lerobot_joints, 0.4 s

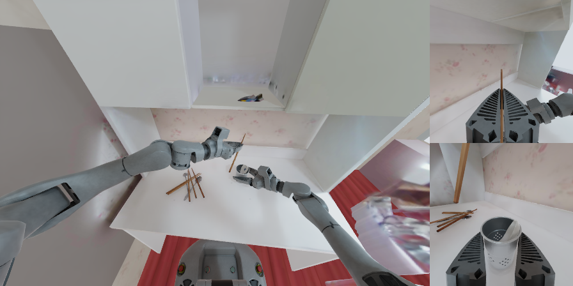R joints -60 -25 -3 -86 10 -1 44, 546 -131 56, 63 68 -37, 73 -68 1, 101. L joints 15 54 54 -132 -70 31 19, 537 -104 297, 59 -72 -38, -76 -65 5, 5. Base. Camera 55 23 699, 78 1 -63, 0 -100 -1
{"right_j1.pos": -59.6, "right_j2.pos": -25.5, "right_j3.pos": -2.7, "right_j4.pos": -85.9, "right_j5.pos": 9.7, "right_j6.pos": -0.6, "right_j7.pos": 44.5, "right_grip.pos": 84, "left_j1.pos": 14.9, "left_j2.pos": 53.7, "left_j3.pos": 54.2, "left_j4.pos": -131.9, "left_j5.pos": -70.0, "left_j6.pos": 30.6, "left_j7.pos": 19.0, "left_grip.pos": 4, "forward.pos": 0.0, "left.pos": 0.0, "turn_left.pos": 0.0}

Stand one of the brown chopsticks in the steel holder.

{"right_j1.pos": -59.6, "right_j2.pos": -25.5, "right_j3.pos": -2.7, "right_j4.pos": -85.9, "right_j5.pos": 9.7, "right_j6.pos": -0.6, "right_j7.pos": 44.5, "right_grip.pos": 80, "left_j1.pos": 15.1, "left_j2.pos": 46.4, "left_j3.pos": 58.8, "left_j4.pos": -126.0, "left_j5.pos": -58.0, "left_j6.pos": 23.8, "left_j7.pos": 13.6, "left_grip.pos": 1, "forward.pos": 0.0, "left.pos": 0.0, "turn_left.pos": 0.0}
